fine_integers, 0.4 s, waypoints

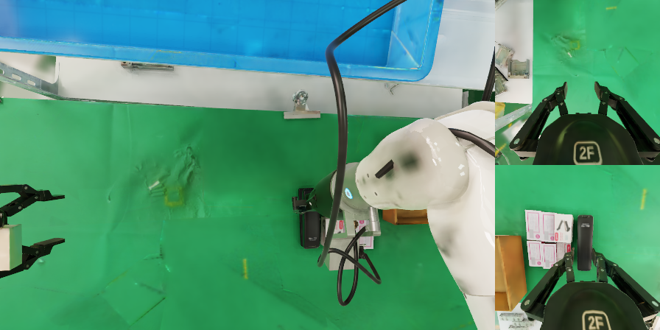R 370 -198 28, -25 -1 -97, -3 100 -1, 40. L 381 244 131, 0 -43 -90, -100 1 -1, 64. Camera 467 -11 679, -1 -9 -100, -2 -100 9
36959,-19770,2807,423,-28915,157,4016,38143,24382,13110,19644,-19939,4482,6376

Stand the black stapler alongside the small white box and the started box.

36946,-21168,2948,424,-28914,106,3900,38123,24374,13100,19632,-19944,4483,6451
